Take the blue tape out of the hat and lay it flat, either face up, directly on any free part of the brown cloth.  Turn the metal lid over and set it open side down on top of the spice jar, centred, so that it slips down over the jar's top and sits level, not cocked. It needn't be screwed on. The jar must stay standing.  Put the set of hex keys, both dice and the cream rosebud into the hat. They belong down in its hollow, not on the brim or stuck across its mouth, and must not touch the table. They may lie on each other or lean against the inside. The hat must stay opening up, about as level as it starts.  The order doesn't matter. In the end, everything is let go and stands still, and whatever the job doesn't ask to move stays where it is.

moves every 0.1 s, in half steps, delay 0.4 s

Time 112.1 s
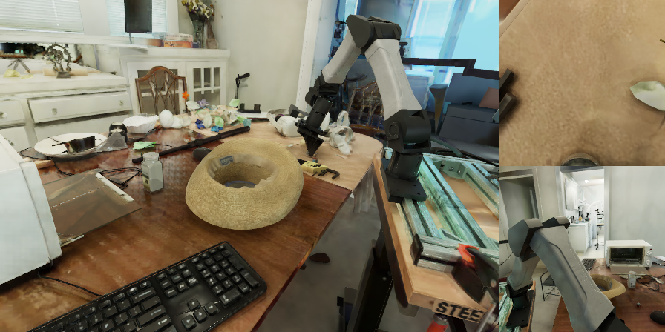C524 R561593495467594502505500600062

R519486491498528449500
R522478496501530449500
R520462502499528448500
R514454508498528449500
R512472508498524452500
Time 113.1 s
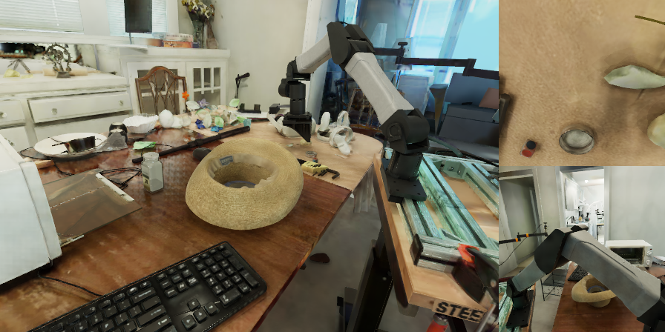C524 R560581497514599493525503597062

R503492497502502491500
R501492496501502493500
R500494497500500494500
R500498497
hold
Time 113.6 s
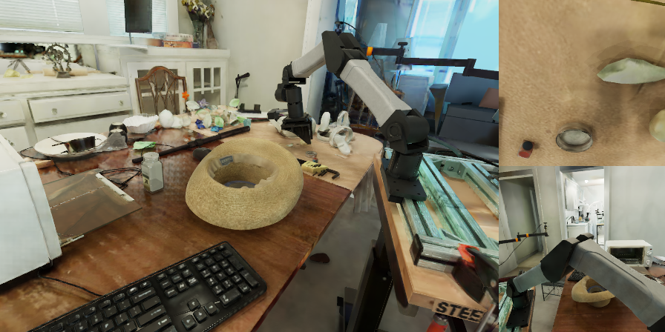C524 R561583497522597492531501595062

R501504496
R501504496
R501504496
hold
hold
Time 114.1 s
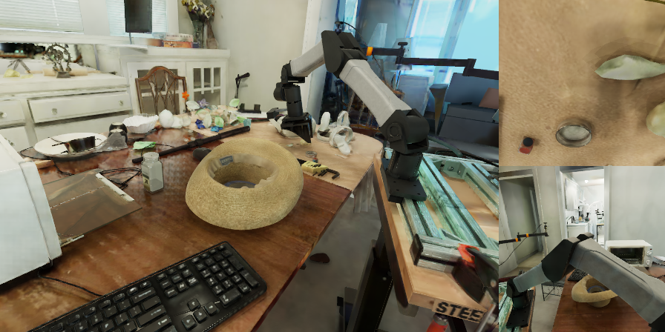C524 R561581497524597493531500595062

hold
R503520494
R505538488
R508550483
R510550480
R506542484
R505528488
R505524488
R505524491
R505526491
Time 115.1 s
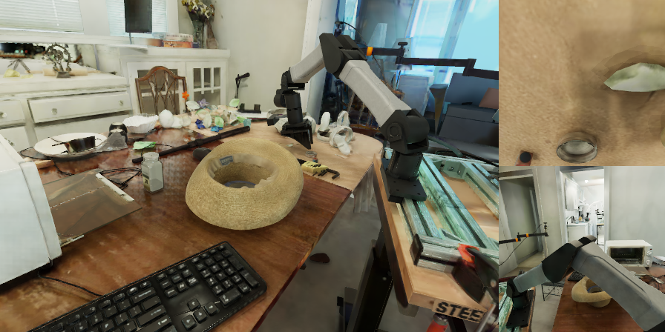C524 R562588496525597492531500595062

R505526488
R505528488
R505528488
R505522488
R504514490
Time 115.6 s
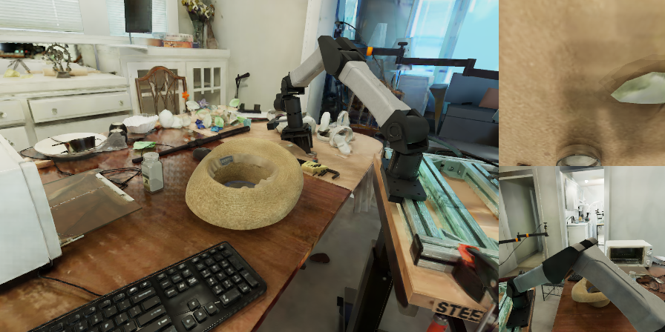C524 R562591495525597492531500595062

R504510493
R503508494
R503508494
R503508494
R503506494
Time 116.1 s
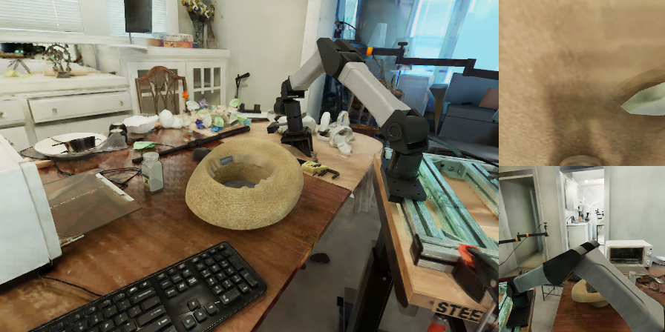C524 R563594494525596492531500595062

R501504496
hold
hold
R500500500500500500460
R500500500501500501460
R500500500501500501460
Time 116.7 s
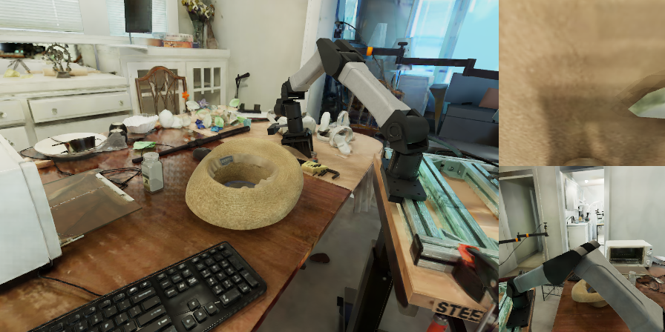C524 R563595494525596491531501595062

R500500500500500500460
R500500500500500500460
R500500500501500501460
hold
hold
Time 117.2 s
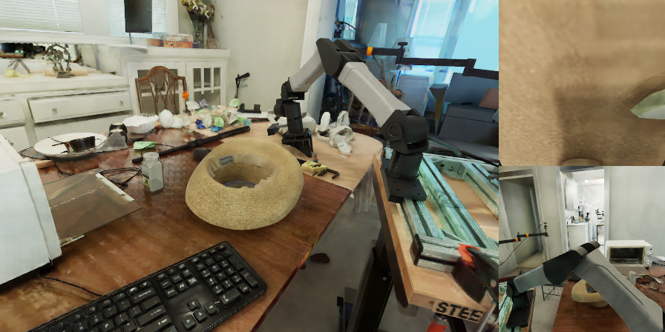C524 R563595494526596491531500595041

hold
hold
R502468504
R502438507504500501490
R501426523513496509490
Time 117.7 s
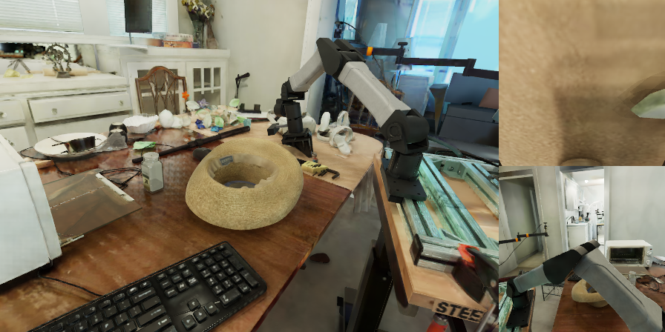C524 R563595494526596492531500595041

R499416540523494519490
R493416546530490533490
R496424543529490543490
R500436524520488546490
R496446513515486549490
R492450506512484552490
R487450505512484555490
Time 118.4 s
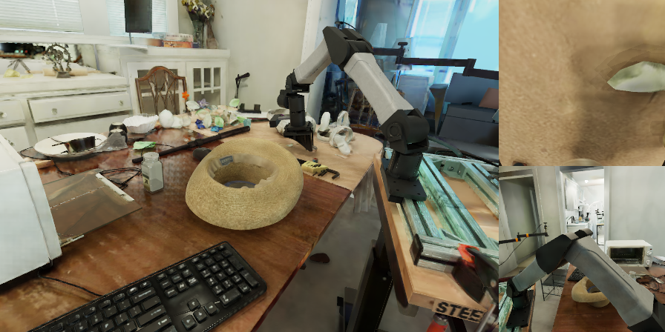C524 R563589497517598502528493596041

R486450506512484555490
R483450509511484556490
R483454509511484556490
R482458508512484558490
R482458508511484559490
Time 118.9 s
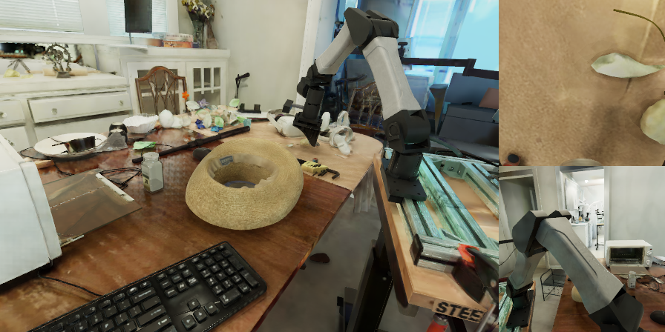C524 R565585497487599511526493596041

R482458508511484559490
R481458512511486559490
R481458512512486560490
R482462511512488560490
R483468504511488559490
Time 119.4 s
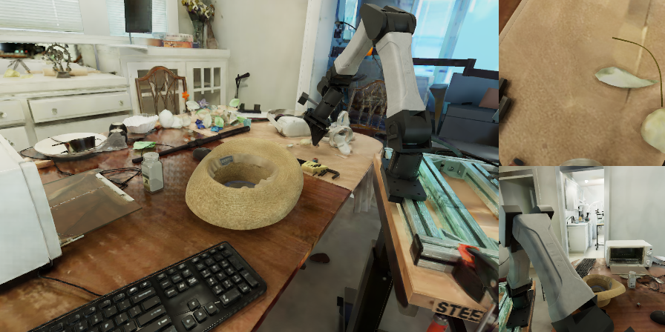C524 R565584497455589512523498597041

R483478495509490558490
R483486489508492559490
R484500479507494558490
R483506477508496556490
R485518481507498542490
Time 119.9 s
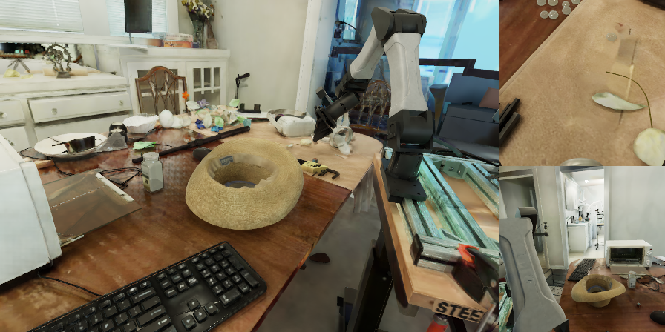C524 R564580499427567514519499598041

R487522485503498530490
R491522492499498518490
R497518497498500511490
R501516501498500509490
R504514501499502507490
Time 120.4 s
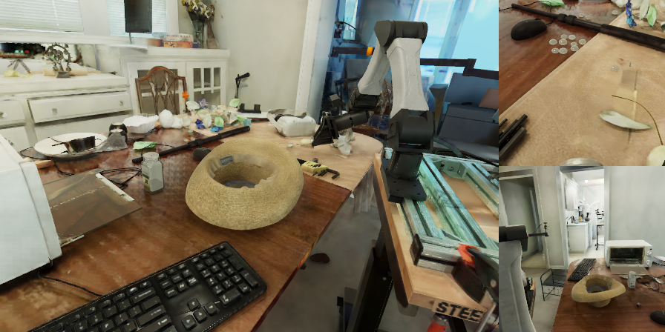C524 R562584496410541517518498598041

R504514504499502507490
R504512504500502506490
R504514501497502506490
R504512501497502506490
R504508501496502504490
